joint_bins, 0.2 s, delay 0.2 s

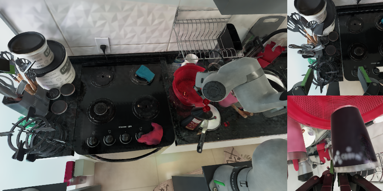R joints 123 1 -118 -155 -109 138 -12, 477 -479 209, 57 -59 -57, 80 56 22, 10. L joints -5 -62 -9 -160 -3 127 -6, 352 333 469, 49 0 -87, -3 -100 -1, 91. Camera 75 -15 790, 47 -9 -88, -10 -99 5

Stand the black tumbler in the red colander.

139 110 118 135 123 115 125 0 128 128 128 128 128 128 128 255
